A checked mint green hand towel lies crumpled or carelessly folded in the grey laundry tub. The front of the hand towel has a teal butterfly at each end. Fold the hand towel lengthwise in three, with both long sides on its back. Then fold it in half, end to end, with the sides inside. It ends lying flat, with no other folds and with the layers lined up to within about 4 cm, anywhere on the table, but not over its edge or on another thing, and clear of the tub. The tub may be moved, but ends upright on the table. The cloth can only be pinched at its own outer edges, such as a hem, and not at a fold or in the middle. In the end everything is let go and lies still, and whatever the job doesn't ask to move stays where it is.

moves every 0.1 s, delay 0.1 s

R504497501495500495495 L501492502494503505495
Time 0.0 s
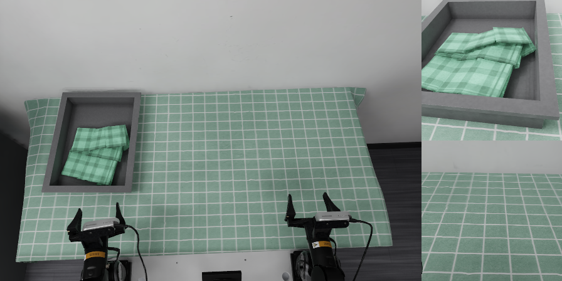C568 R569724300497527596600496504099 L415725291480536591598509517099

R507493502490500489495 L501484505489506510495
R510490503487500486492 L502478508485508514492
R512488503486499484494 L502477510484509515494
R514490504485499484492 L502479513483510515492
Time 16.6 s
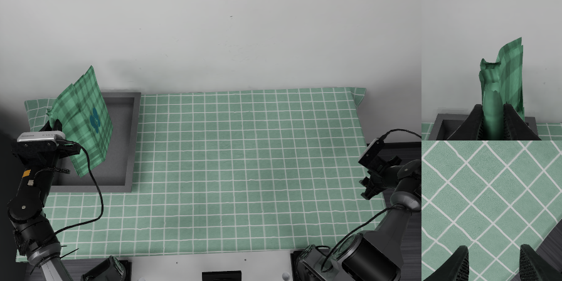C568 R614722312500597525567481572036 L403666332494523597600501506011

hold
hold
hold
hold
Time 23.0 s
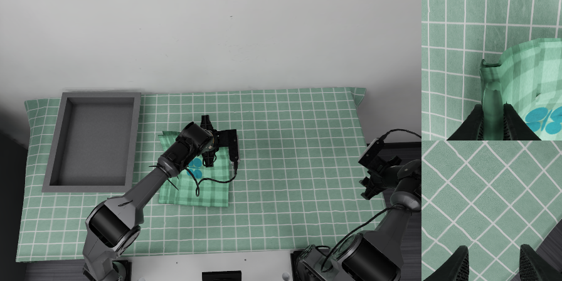C568 R614722312500597525567481572036 L500719340516593533507533406011

L515526520501503502490
L517531524501503503490
L512524518501503503490
L513524518501503503490
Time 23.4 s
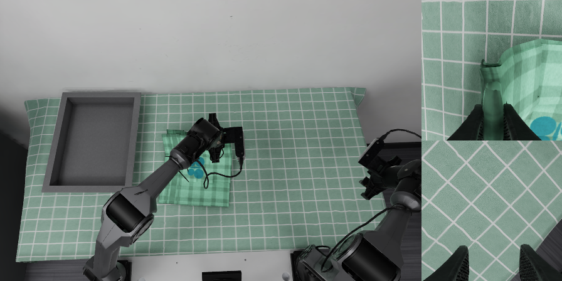C568 R614722312500597525567481572036 L504728346515594531505531405011

L514526521502502503490
L515530523502503503490
L514535523502503504490
L514536524503503504490
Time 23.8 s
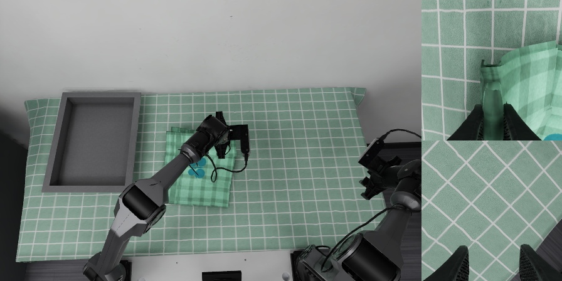C568 R614722312500597525567481572036 L509737352514594531504531405011

L512532522504502504490
L511529521504502504490
L511526519505502503490
L510523517505502503490
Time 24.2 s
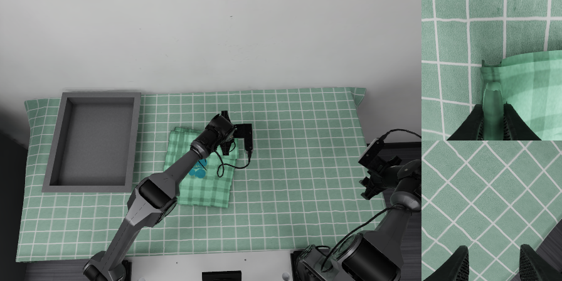C568 R614722312500597525567481572036 L513747359512594533502533405011

L508517512504502503490
L508513510504502502490
L507511508503501502490
L506510507503501502490
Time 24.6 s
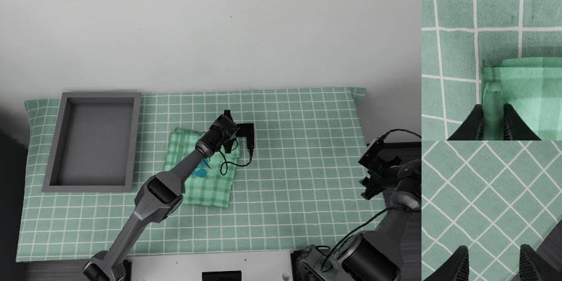C568 R614722312500597525567481572036 L515753363511593535502535406011

L504510506503501503490
L503509505502501503490
L503509505502501503490
L503508504502501503490
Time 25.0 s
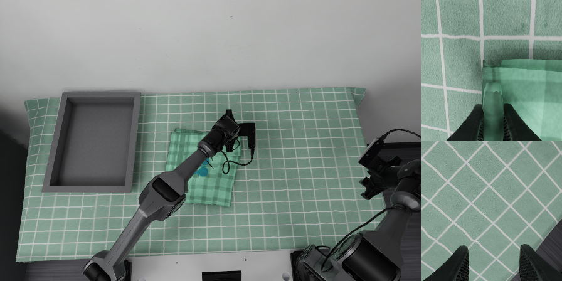C568 R614722312500597525567481572036 L516755365510593536502536407011

L503508504502501503490
L502505502502502502490
L501503500502502502490
L501502500502502502490
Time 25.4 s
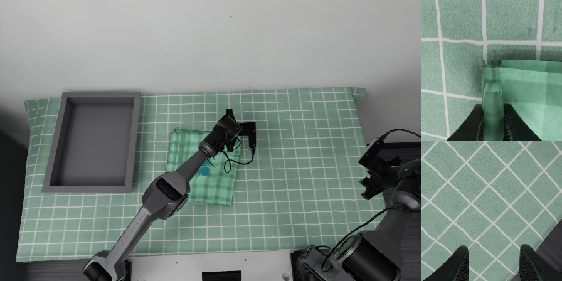C568 R614722312500597525567481572036 L516758366509593536502536407011

L502499501502502502490
L503497501503502501490
L502498501502502502490
hold
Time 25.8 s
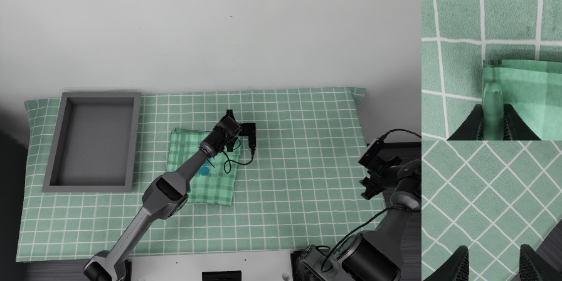C568 R614722312500597525567481572036 L516757366509592537501537407011

hold
hold
L499502499
L499502499
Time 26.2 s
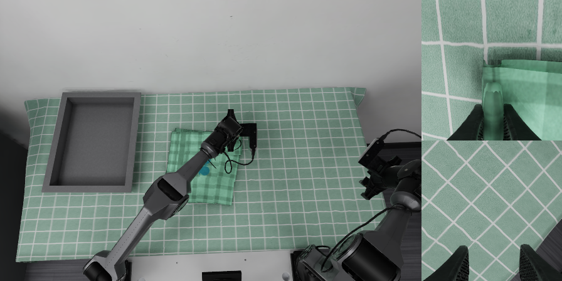C568 R614722312500597525567481572036 L516757366509592538499538408011

hold
hold
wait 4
L500500500501500499525
L500500500500500499525
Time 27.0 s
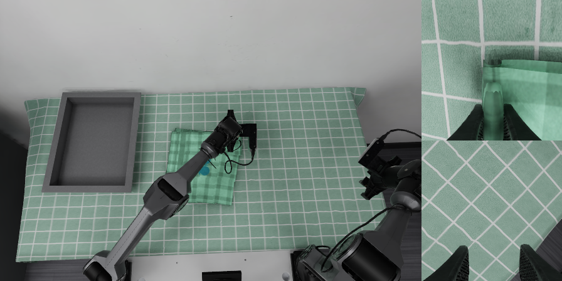C568 R614722312500597525567481572036 L516758366508593537499537407018

L501499501501500499517
hold
hold
hold
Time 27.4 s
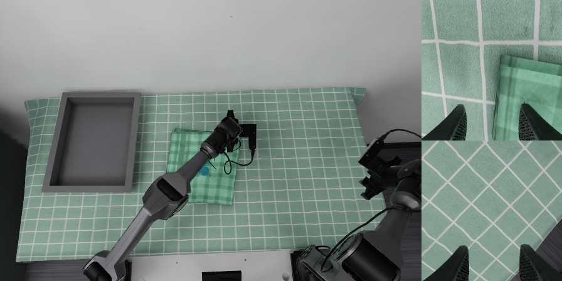C568 R614722312500597525567481572036 L516758366508592538499538407035

hold
L488486504498493495500
L476472507496486490500
L473470509497485488500
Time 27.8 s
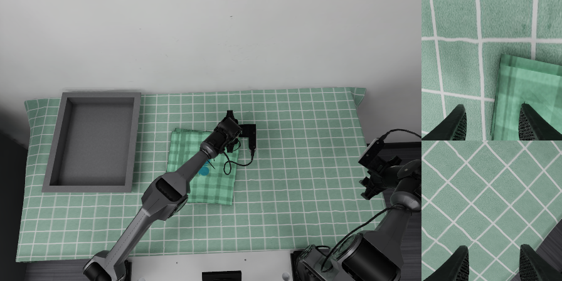C568 R614722312500597525567481572036 L514755365509593536504536407035

L474473511499486488500
L479480509500488489500
L482485506500489489500
L484489504497490491500
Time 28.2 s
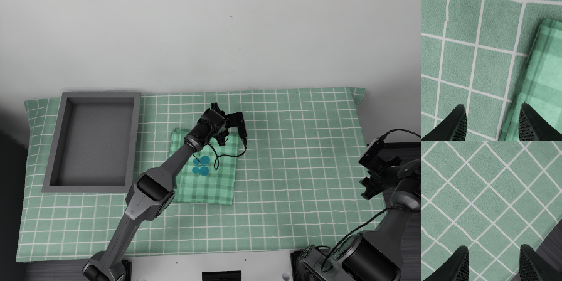C568 R614722312500597525567481572036 L505747368514591538522535409035

L483491505495489492500
L482493505493489494500
L479495503492488495500
L478497501491488496500
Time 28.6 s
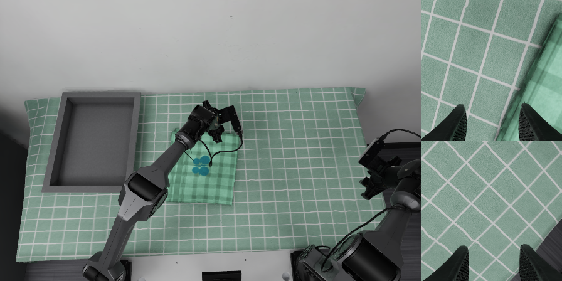C568 R614722312500597525567481572036 L500745369516592536535528411035

L479497501491489496500
L480497500490489496500
L480497500490489496500
L481498500491488496500
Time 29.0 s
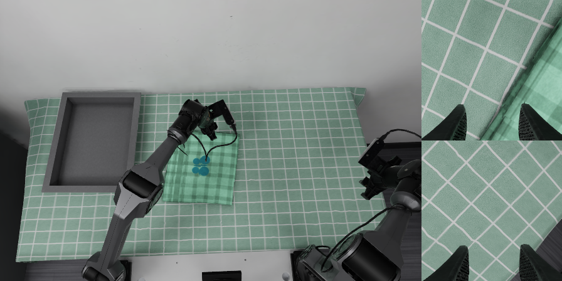C568 R614722312500597525567481572036 L494744369516594530547519414035

L481500499491489496500
L481500499491489496500
L481499498491489496500
L481498498491489495500
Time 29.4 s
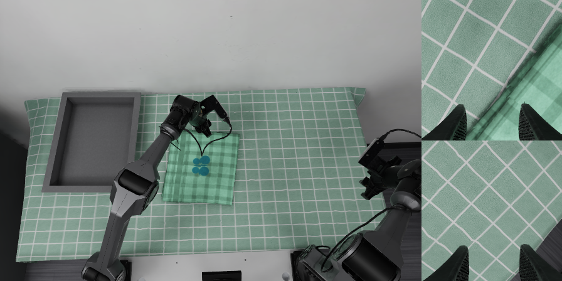C568 R614722312500597525567481572036 L488744369517596524558510419035

L481497498492489495500
L481497497492489495500
L481498496491489496500
L478499494490487495500
